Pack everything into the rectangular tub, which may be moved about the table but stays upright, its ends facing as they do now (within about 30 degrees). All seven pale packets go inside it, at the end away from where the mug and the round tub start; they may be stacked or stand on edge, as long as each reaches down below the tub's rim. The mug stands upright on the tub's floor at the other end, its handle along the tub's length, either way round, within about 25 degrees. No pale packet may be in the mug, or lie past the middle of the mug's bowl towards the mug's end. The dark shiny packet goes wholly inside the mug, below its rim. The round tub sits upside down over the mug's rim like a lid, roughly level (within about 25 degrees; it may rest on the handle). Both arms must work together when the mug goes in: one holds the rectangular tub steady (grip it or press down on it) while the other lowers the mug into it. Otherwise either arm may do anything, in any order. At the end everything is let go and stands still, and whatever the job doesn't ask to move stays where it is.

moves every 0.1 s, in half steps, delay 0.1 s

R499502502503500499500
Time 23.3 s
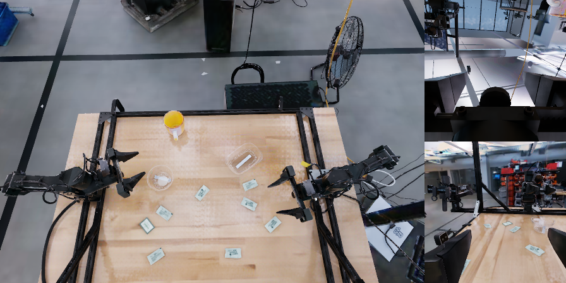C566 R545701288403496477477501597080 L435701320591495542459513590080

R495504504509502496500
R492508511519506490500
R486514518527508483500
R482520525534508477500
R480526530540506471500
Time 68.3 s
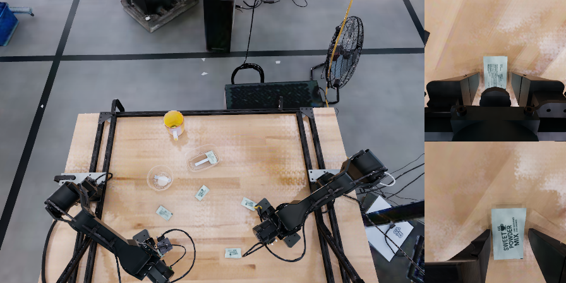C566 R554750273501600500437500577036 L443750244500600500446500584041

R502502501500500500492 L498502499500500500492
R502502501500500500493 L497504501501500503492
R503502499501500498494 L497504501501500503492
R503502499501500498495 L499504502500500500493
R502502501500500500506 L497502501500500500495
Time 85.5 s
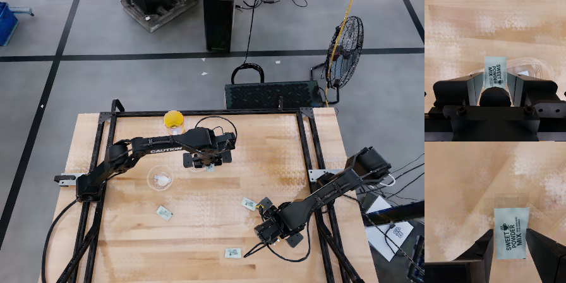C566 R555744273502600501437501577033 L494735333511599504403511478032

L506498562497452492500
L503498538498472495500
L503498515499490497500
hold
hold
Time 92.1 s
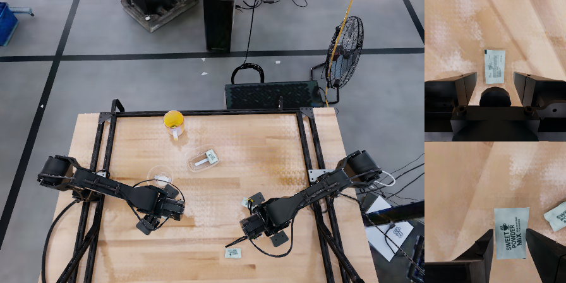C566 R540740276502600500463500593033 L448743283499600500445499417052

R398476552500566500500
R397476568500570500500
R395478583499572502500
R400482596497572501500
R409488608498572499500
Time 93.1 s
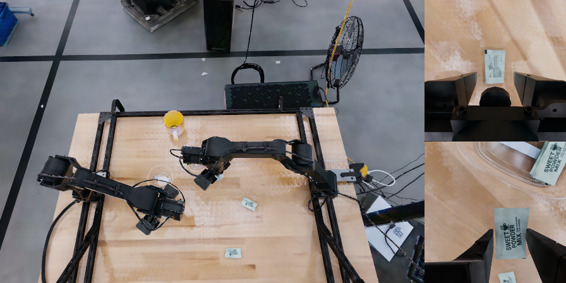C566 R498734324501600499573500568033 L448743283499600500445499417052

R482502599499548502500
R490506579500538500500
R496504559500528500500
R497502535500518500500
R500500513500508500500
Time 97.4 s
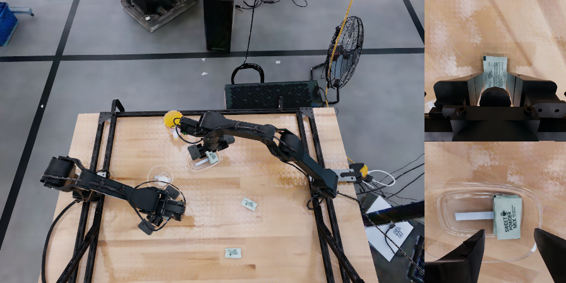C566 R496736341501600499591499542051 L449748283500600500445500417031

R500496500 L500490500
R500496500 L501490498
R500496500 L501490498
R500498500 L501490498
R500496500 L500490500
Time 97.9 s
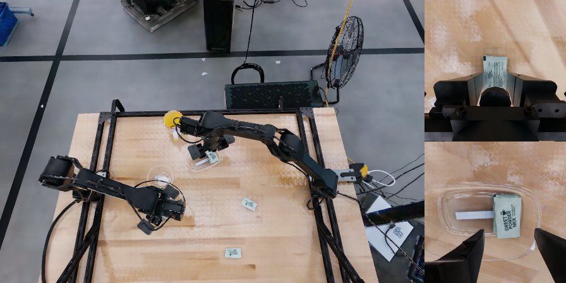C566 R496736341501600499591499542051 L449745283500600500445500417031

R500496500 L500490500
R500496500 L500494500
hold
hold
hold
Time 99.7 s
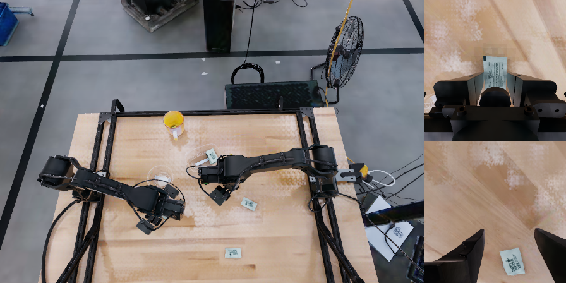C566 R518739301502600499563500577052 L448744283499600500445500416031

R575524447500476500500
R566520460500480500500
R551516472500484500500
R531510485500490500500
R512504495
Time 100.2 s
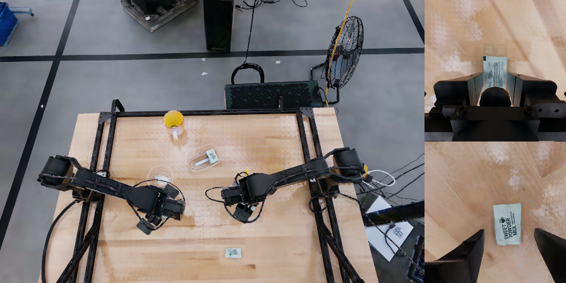C566 R533743292502600499550500587052 L448744283499600500445500416031

hold
hold
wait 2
L506498501
L520494506501504498500
L541488517502510496500
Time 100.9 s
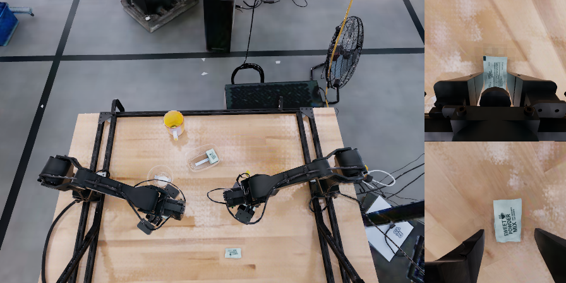C566 R533743292502600499550500587052 L450744283500600500445500417031

L559484529500514496500
L574480539500516496500
L586476552503520495500
L590476565504522493500
L592476578504524493500
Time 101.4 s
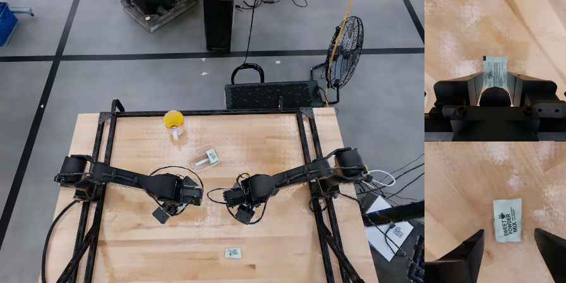C566 R533743292502600499550500587052 L469739294504600500432503426031

L589478589505524494500
L583480600505526494500
L572484608507526495500
L561486611507524495500
L551488608510522494500
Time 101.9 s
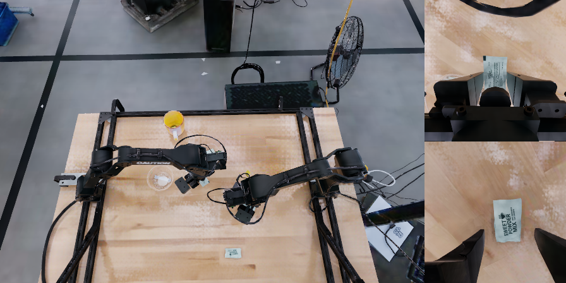C566 R533743292502600499550500587052 L489735319510599502419509443031

L539494602509520496500
L526496593508518497500
L516498576505516498500
L510498557505510498500
L506500535504506500500
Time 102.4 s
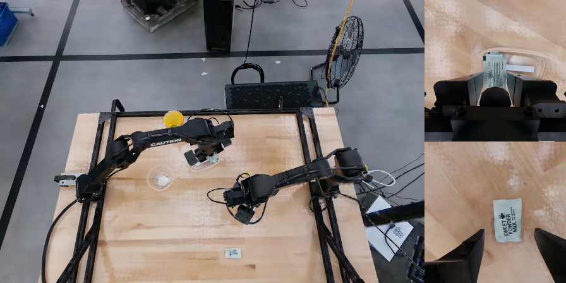C566 R533743292502600499550500587052 L495734340514599506411515456031

L502500513
hold
hold
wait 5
R499512502500498500495 L500504500
R500524500500496500495 L500508500
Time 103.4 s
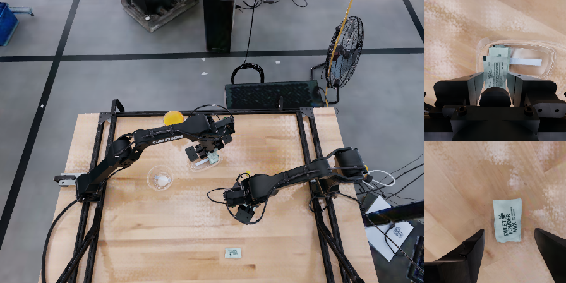C566 R533744292501600499549500587050 L496734342513599506411515457031

R499530502500496500500 L502510501
R501520503 L502506501
R502516501 L502506501
R502518501 L500512500
R502516501 L501518498
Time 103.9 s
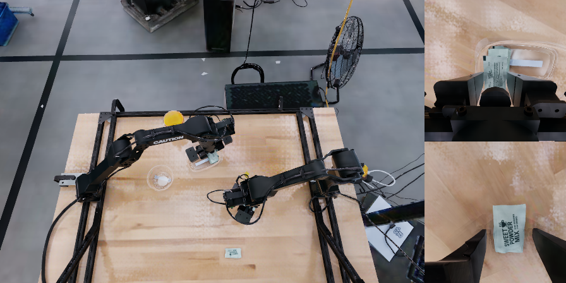C566 R533749292501600499548500588047 L496737342513599506411515457031

R502510501 L502520501
R500506500 L502518501
R502506501 L500512500
R502504501501500498495 L500504500500500500514
R502504501501500498495 L500500500498500499508
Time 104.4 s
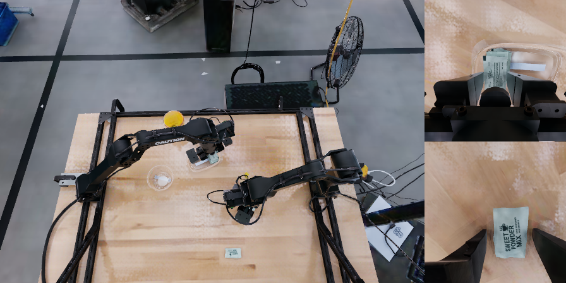C566 R533750292501600499547500588046 L496740342513599506411515457034

R502504501501500498492
R504504502501500498492
R504504502501500498492
R504504502501500498492
R504504502501500498492
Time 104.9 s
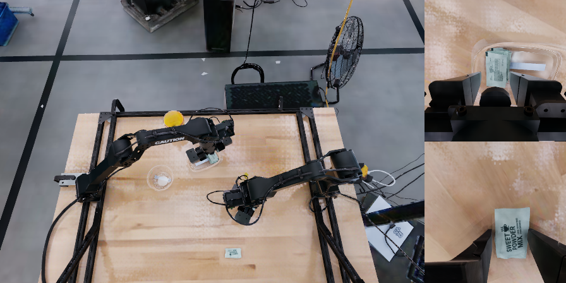C566 R532750292501600499547500588034 L496740342513599506411514456039

R504504502501500498492
R505504503501500498495
R504504502501500498495
R504496502501500498506 L500488500
R504488502 L499476497
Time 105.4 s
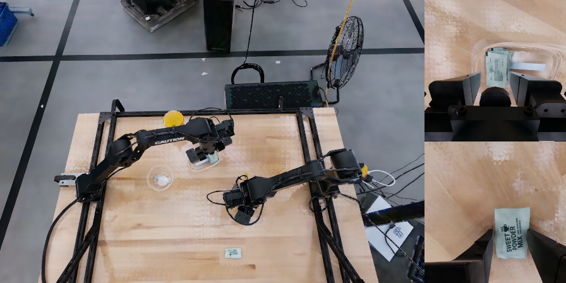C566 R532750292501600499547500588033 L496739342514599506411515456039

R501492503 L500480500
R499484502 L498480499500500500513
R500476500 L498474499500500500513
R498470499 L496470498500500500509
R500482500 L498482499
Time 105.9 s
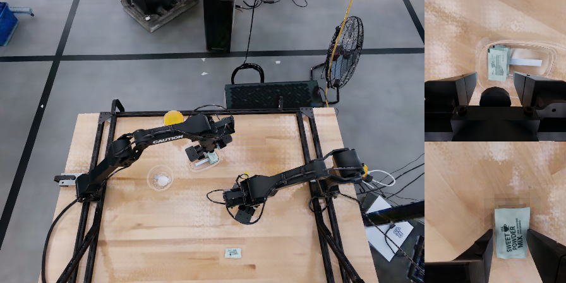C566 R533745292502600500547499588033 L495733342513599506411514457051

R499492502 L503494499
hold
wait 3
L498498504
L490496511502504501500
L482494522503510504500
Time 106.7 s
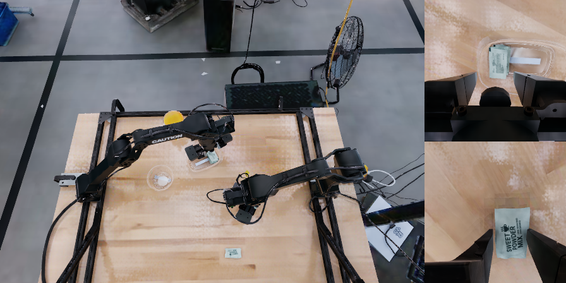C566 R533744292502600500547499588033 L495732342513599506411514457052

L473488533504516505500
L465482545504520505500
L457480552504526505500
L449478554504528505500
L443476556503530506500
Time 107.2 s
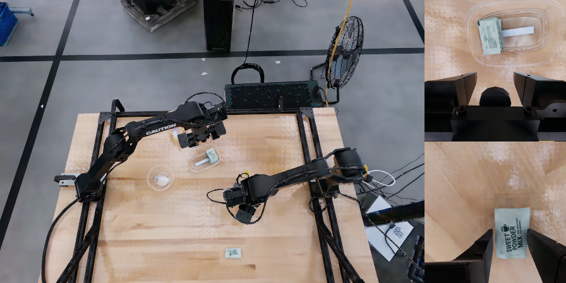C566 R533744292502600500547499588033 L486728354511599506404512476052

L438474558505532507500
L433472559505534507500
L429472558505536507500
L426474551503536508500
L426474547503534508500
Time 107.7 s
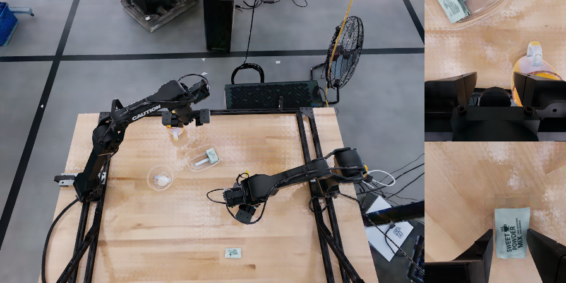C566 R533744292502600500547499588033 L469721368508600506400507505052

L428476543502532505500
L430478538502532505500
L436482532502530505500
L440482527502526505500
L449484520500524504500
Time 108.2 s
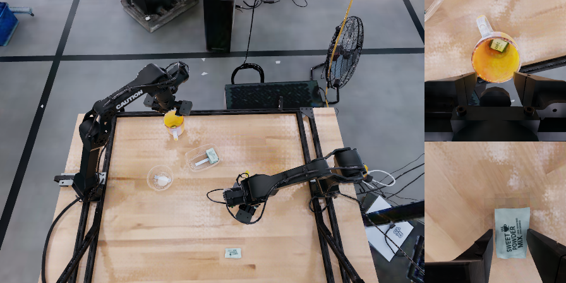C566 R533744292502600500547499588033 L454716376505600505404503529052

L459488514501518503500
L468492510501514503500
L482494504499508502500
L494496503
hold
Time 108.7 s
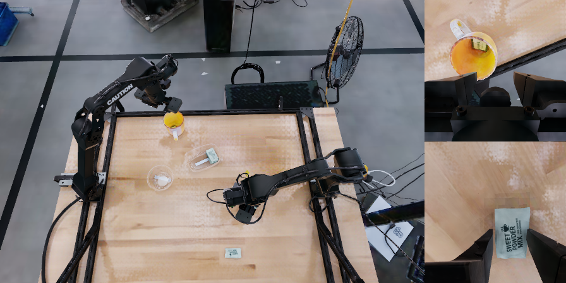C566 R533744292502600500547499588033 L446713380504600504409502541052

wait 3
R496500503500502500500
R479494509498506499500
R459486522500514500500
R442480533500520500500
R430478547500524500500
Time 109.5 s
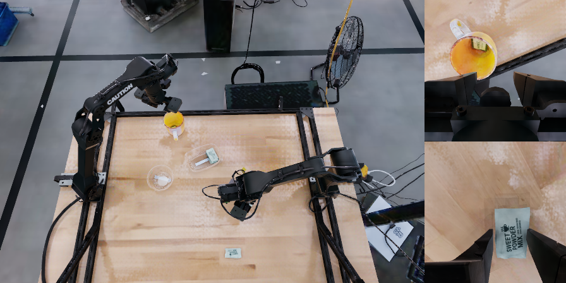C566 R526742296502600499554500584033 L446713380504600504409502541052

R421476560500528500500
R418476574500530500500
R420478587499532502500
R427480595499534502500
R438484601500534500500
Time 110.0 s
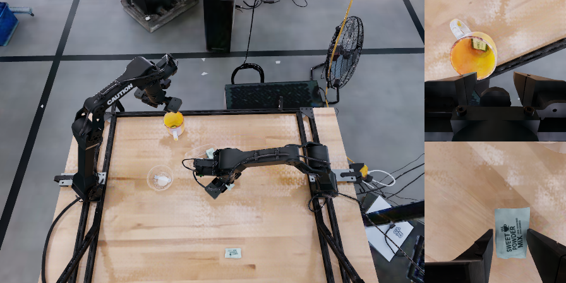C566 R506737316501600499574500567033 L446713380504600504409502541052

R449488602500532500500
R460490597500530500500
R471494589500526500500
R483496575500522500500
R490498558500516500500
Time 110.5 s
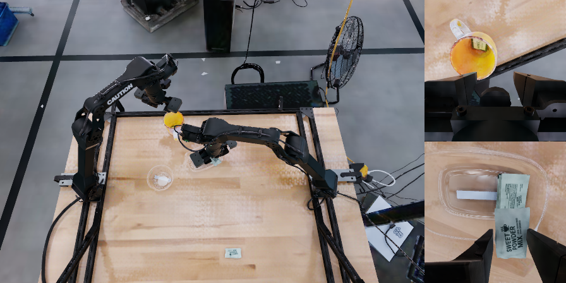C566 R497735339501600499588500547033 L446713380504600504409502541052

R496500534500510500500
R498500512
hold
hold
hold
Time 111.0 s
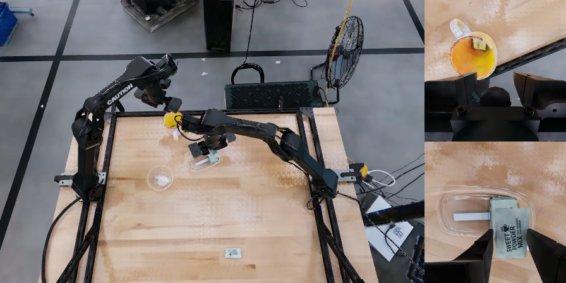C566 R497735343501600499590500543033 L446713380504600504409502541052

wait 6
R500506496500500500490
R498510490
R500508491500498500504
R500510496
R500512500
R500512500
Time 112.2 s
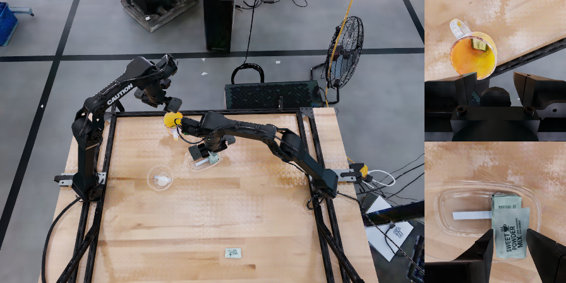C566 R497738341501600499590500543033 L446713380504600504409502541052

R500510500
R500506500500500500514
R500502500500500500508
hold
hold
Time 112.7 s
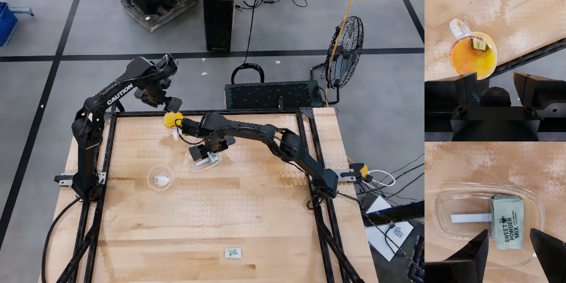C566 R497739342501600499590500543041 L446713380504600504409502541052

hold
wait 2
R500490500
R502480501
R500474500500500500511
R500472500500500500511
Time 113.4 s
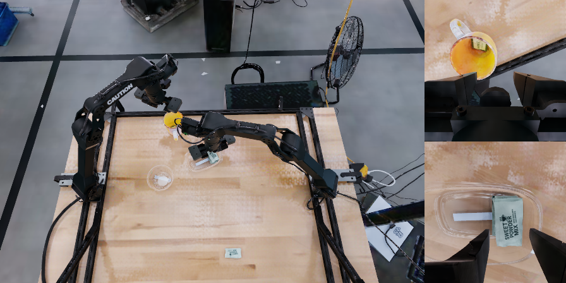C566 R497736342501600499590500543044 L446713380504600504409502541052

R500482500500500500507
R501496498
hold
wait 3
R496502486500494500500
R488506451500482500500
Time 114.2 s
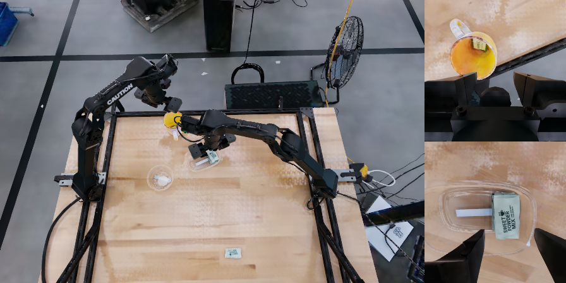C566 R497734341501600499590500543051 L446713380504600504409502541052

R479510398500468500500
R478514348500454500500
R487518310500440500500
R505520288500432500500
R526522279500428500500
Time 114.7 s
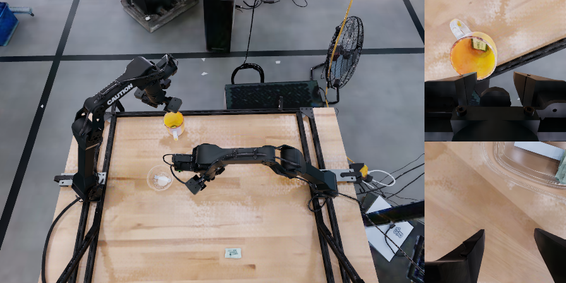C566 R493738303502600499564499577051 L446713380504600504409502541052

R551522283500428500500
R569522297500430500500
R581520321500436500500
R580516357500446500500
R568512396500460500500
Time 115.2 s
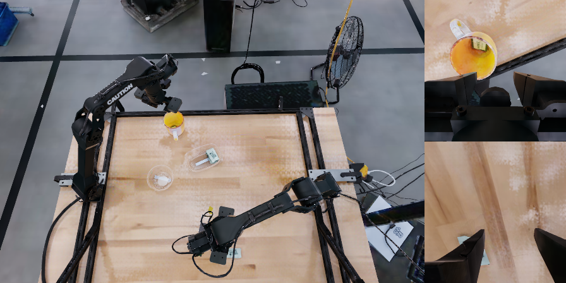C566 R510743255502600500511500599051 L446713380504600504409502541052

R543506439500476500500
R517500477500490500500
R502500496
hold
hold
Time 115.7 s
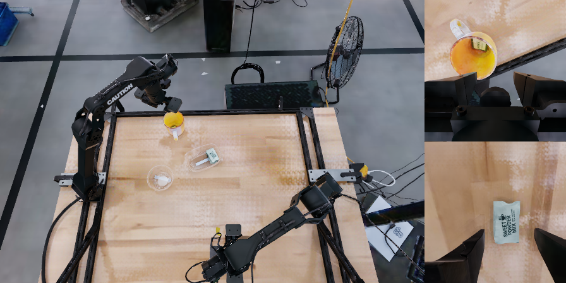C566 R515744248502600500501500600051 L446713380504600504409502541052

hold
R501506498500500500496
R503512499
R502514501
R500510500
R499508497
R500510500
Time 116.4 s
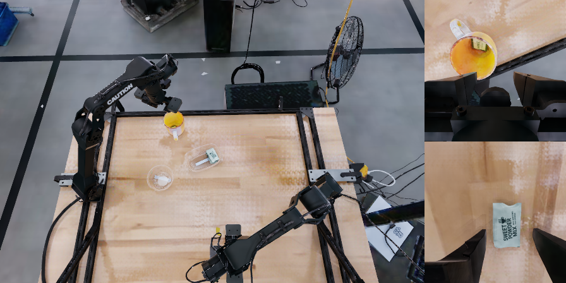C566 R515746248502600500500500600048 L446713380504600504409502541052

R499510502
R500510500
R498508499
R500510500
R500510500
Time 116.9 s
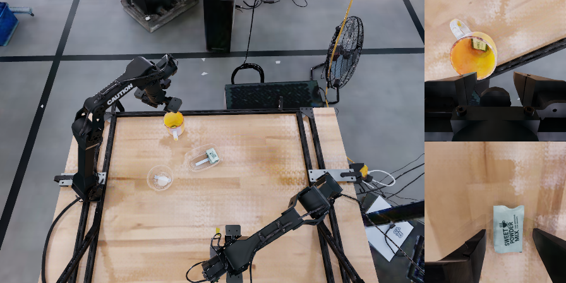C566 R515749248502600500500500600048 L446713380504600504409502541052

R500510500
R502508501
R500506500
R500508500
R500506500
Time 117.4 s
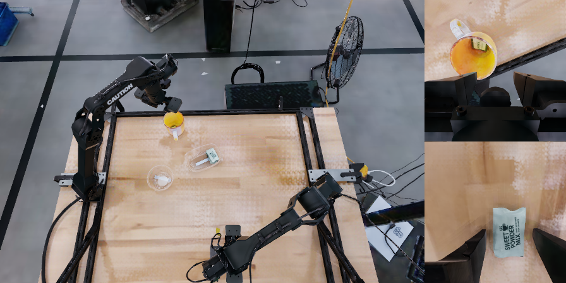C566 R515750248502600500500500600048 L446713380504600504409502541052

R500504500
R502504501
R502504501
R502506501
R502506501
hold
R502504501
R502504501
R502506501
R502504501
R502504501
R502506501
R502506501
R502504501
R502504501 L500512500500500500480
L500524500497500501480
L500532500496500503488
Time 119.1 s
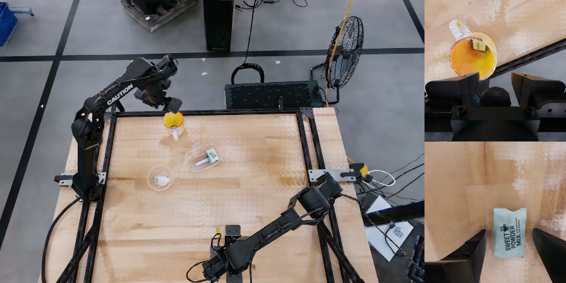C566 R515750247502600500500500600048 L446715380504600504409502541034

L500530500496500503500
R502502501 L500524500
L500524500498500504500
R502504501 L500528500498500504500
L500532500496500503500
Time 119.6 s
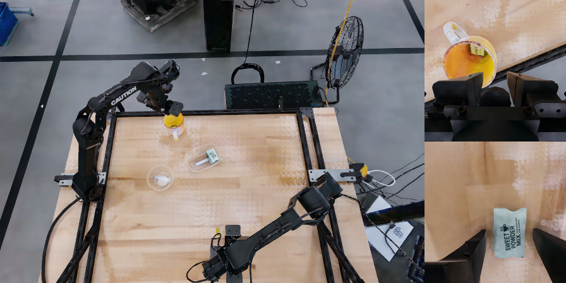C566 R515750247502600500500500600048 L446722379501600501409501541033

L502532501496500503500
R500502500 L500524500
L500524500
L500526500
L500526500
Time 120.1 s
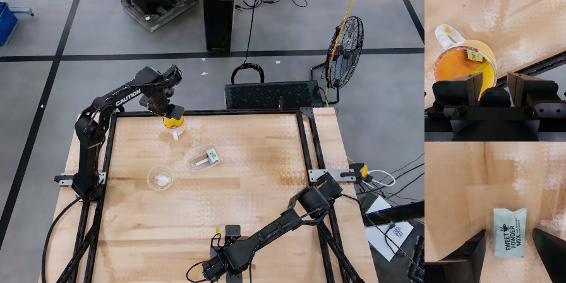C566 R515750247502600500500500600048 L446729379500600500409500541033

L500522500
L500512500
R502500501499500502479 L501504503500500500467
R502502501500500500479 L502502501499500502467
R502502501500500500487 L500502500499500502480
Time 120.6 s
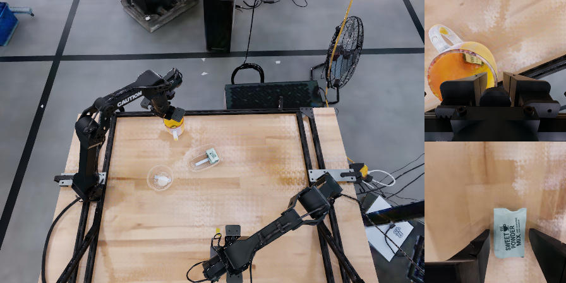C566 R515750248501600500500500600033 L446731379500600500409500541006

R500502500500500500494 L500500500500500500495
R500500500500500500494 L500500500500500500494
R500500500500500500494 L500500500500500500494
R500498500500500500504 L498494499
R500496500 L498486499
R502496501 L500482500
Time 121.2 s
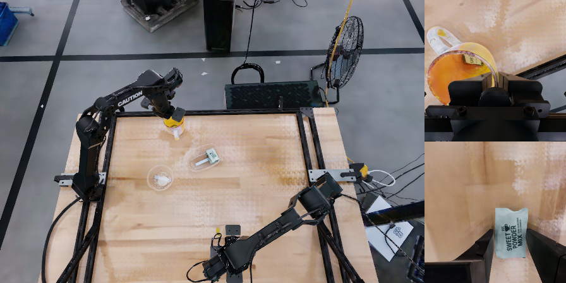C566 R515750248501600500500500600032 L446731379499600499409500541006

R500494500 L501482503
R500494500 L501484503
R500494500 L502486501
R498494499 L500490500
R500484500 L500484500
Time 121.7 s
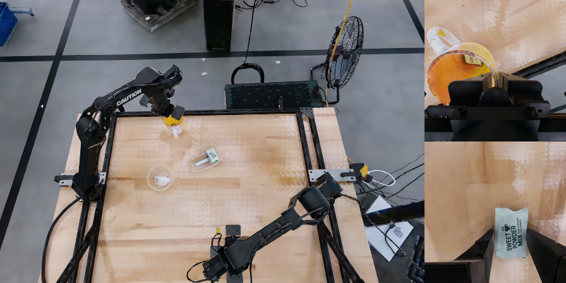C566 R515750248502600500500500600032 L446728379499600499409500541006

R500472500 L500474500
R498464499 L500468500
R498474499 L500480500
R498488499 L502490501
R497494501
